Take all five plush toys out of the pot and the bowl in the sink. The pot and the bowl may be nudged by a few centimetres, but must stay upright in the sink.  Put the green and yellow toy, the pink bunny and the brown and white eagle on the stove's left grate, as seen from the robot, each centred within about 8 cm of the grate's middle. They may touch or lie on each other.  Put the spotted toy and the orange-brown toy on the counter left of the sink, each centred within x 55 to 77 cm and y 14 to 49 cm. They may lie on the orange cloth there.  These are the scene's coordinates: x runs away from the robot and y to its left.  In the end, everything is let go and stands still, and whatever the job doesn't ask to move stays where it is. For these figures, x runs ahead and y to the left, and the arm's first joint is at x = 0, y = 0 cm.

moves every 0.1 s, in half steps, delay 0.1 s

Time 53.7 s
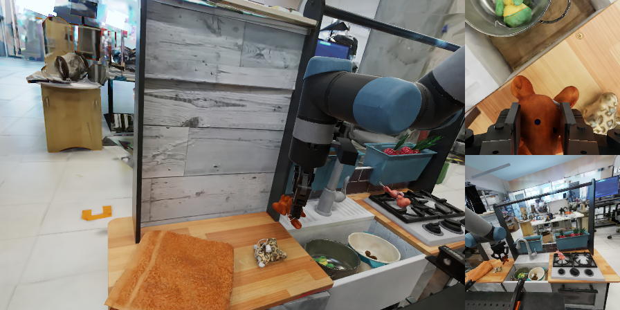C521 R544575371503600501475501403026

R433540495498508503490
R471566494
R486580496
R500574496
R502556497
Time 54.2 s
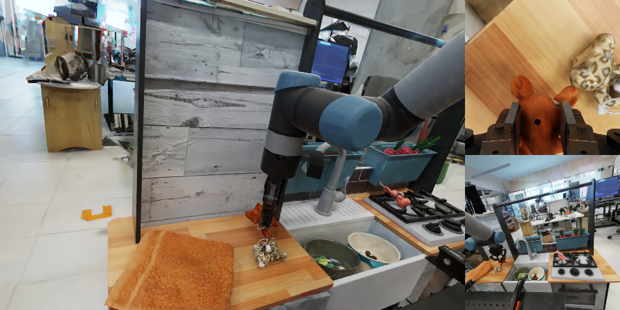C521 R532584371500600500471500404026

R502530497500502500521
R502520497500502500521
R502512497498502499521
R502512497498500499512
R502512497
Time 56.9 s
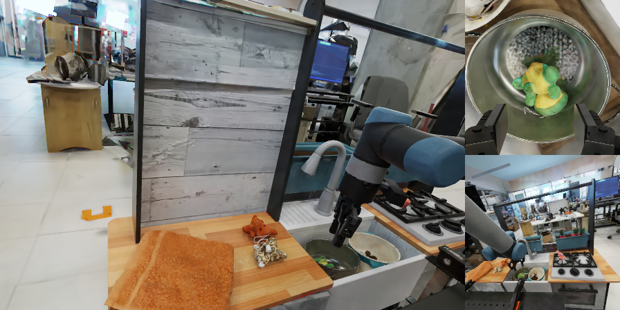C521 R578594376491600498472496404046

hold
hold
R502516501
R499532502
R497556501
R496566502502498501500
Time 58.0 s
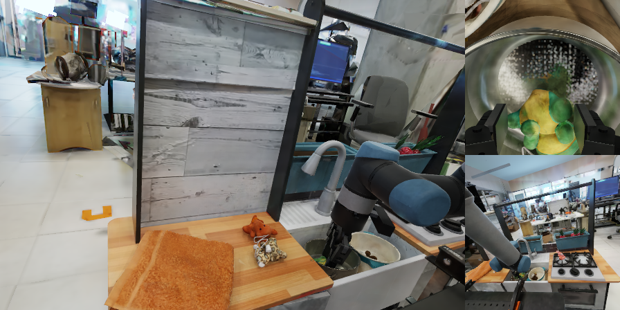C521 R578613376490600499473496404046

R495528501
R496514502
R496508502
R497500501500502500476
R497498501500502500476
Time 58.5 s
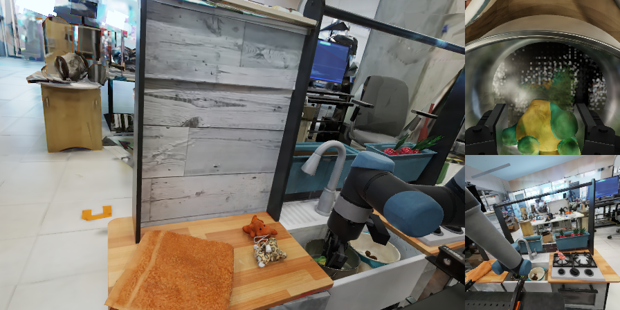C521 R577618376490600499473496404046

R497498501500500500476
R498500503500500500489
R499498502500500500490
R499498502500500500490
R498496499
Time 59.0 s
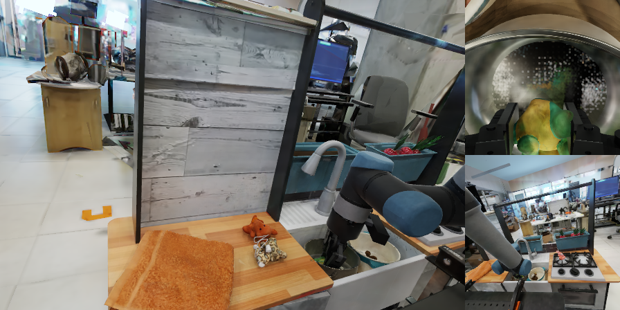C521 R577618376490600499473496404032

R499492502
R500488500
R502486501
R501488503
R500490504
R500492504
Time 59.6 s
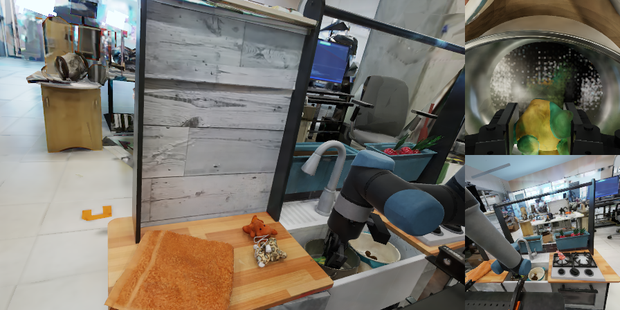C521 R577617376490600498473496404032

R500492504
R500492504
R501494503
R501496503
hold
hold
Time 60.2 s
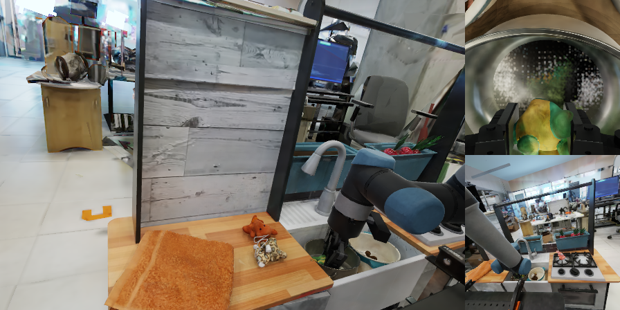C521 R577616376490600498473496404032

hold
R502484501
R504468500
R505440499
R507426500
R507400500500500496490
R507384500501500494490
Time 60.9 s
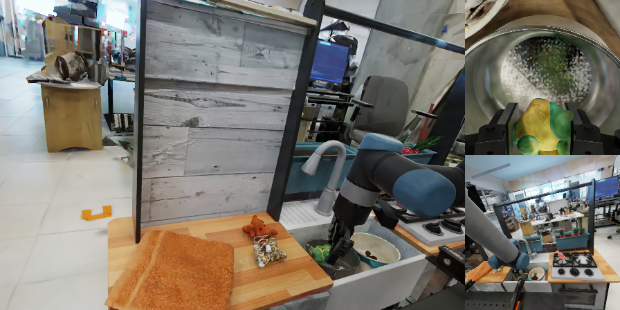C521 R578605376491600499473496404032

R522392506501498494490
R537414512500496496490
R574440532500490496490
R599448544500484496490
R624454557502480497490
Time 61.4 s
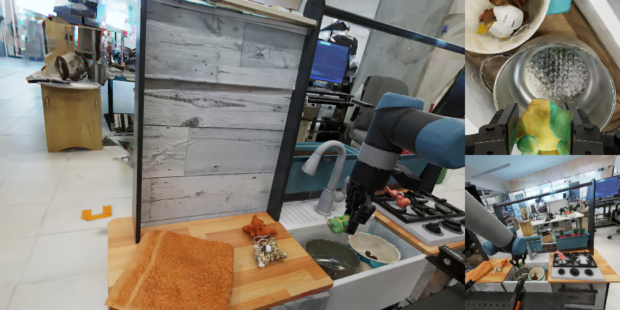C521 R587585380495600499477498403032

R629452560501478498490
R633450562501478498490
R632450564499478497490
R634456565502480497490
R635460566502480497490
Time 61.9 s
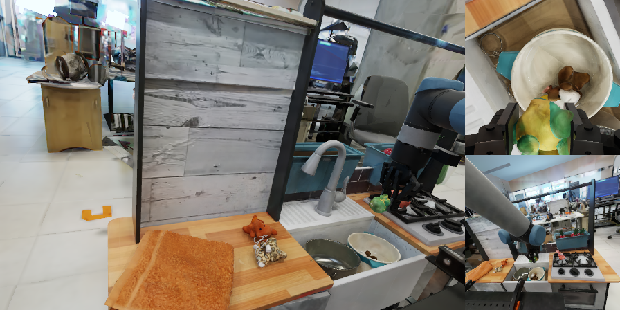C521 R616574393497600499494498400032

R636474568502480497490
R635482570500478496490
R632498568499480497490
R626504562499480497490
R598522546501484498490
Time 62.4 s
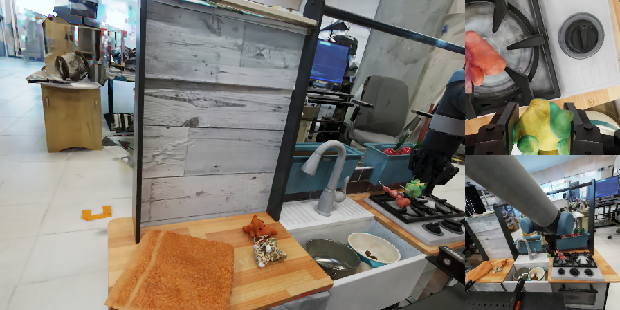C521 R646568409500600500510500400032

R571534533501488498490
R535562516
R518580508
R503578499
R502558497
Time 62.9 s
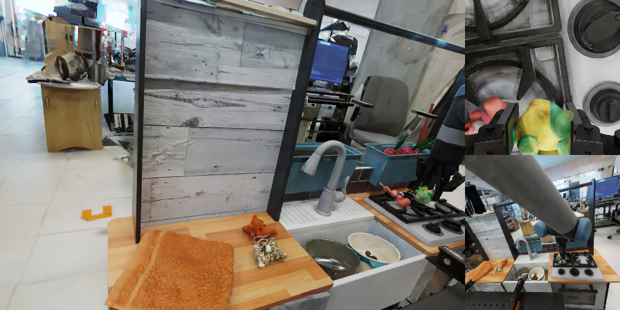C521 R658577415500600501516501401032

R499532497497500501520
R501520498497500501520
R501512498497500501520
R499514497500500500511
R499514497
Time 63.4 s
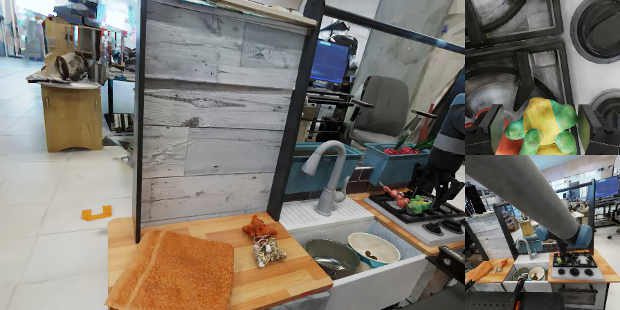C521 R658581415500600500516500401052

R499512497
R499508497
R499504497
hold
hold
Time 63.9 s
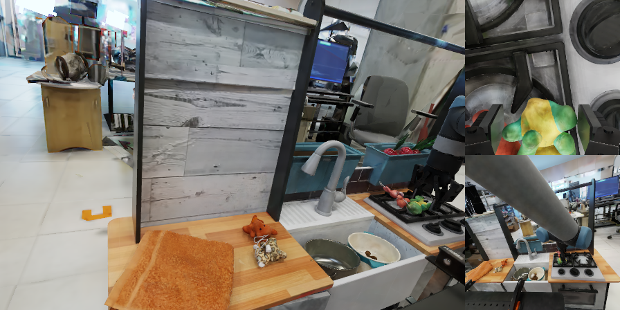C521 R658582415500600500516500401052

hold
R500488500
R500472500
R495446497
R489428496
R465436481496510500493
R444456469493518500493
R409478449487530502493
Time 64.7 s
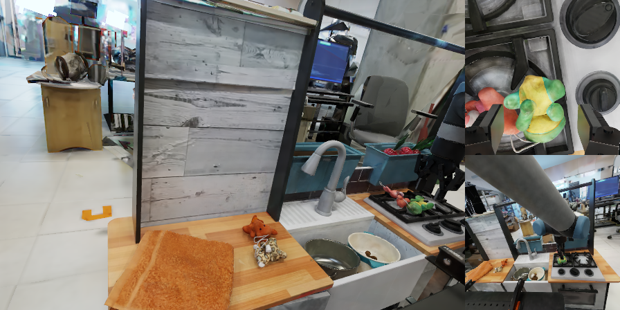C521 R654573412500600498514498401048

R389486440486536501500
R373502432483542502500
R373512432483542502500
R381540434483542502500
R387558440483542502500
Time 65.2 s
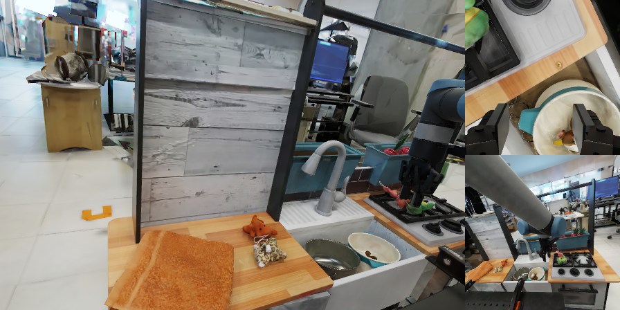C521 R630575398496599486485485402045

R407576450486540501500
R419582457486536501500
R446566470490526501500
R461546479492516502500
R482518492497508501500
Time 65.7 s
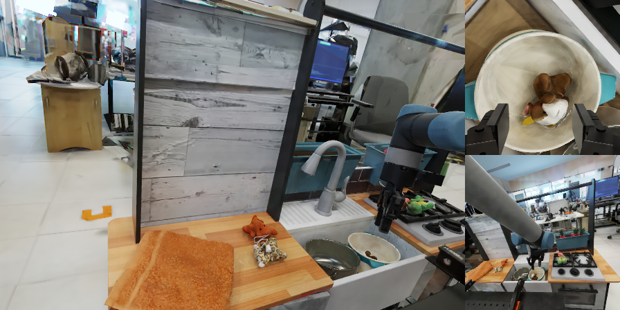C521 R612591388491597477461475412045

R490508497
hold
hold
hold
R497506498498508496500
R497514494497516494500
